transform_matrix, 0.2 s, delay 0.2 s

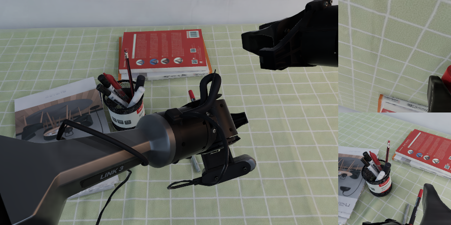R 328 -72 328, 68 55 -48, 59 -80 -9, 25. L 340 -20 86, 51 -7 -86, -22 95 -21, 15. Camera 21 32 558, 62 3 -78, 2 -100 -3
right matrix: 0.439 0.589 0.678 0.328 0.220 -0.803 0.555 -0.072 0.871 -0.095 -0.482 0.328; gripper: 0.025
left matrix: -0.832 -0.222 0.509 0.340 -0.296 0.953 -0.068 -0.020 -0.470 -0.207 -0.858 0.086; gripper: 0.015

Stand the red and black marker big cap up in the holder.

right matrix: 0.440 0.589 0.677 0.328 0.222 -0.802 0.554 -0.072 0.870 -0.094 -0.484 0.328
left matrix: -0.716 -0.350 0.604 0.349 -0.577 0.785 -0.228 0.002 -0.394 -0.512 -0.763 0.155; gripper: 0.011
